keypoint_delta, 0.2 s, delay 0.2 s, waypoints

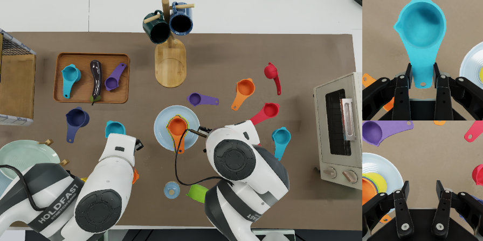R 126 652 23, 10 98 17, 92 -3 -38, 54. L -189 634 -19, -17 95 27, 85 0 53, 34. Camera 753, 0 99 11, 100 0 0

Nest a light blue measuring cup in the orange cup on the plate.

R569505504524496519500500494 L574494512488506467544506507
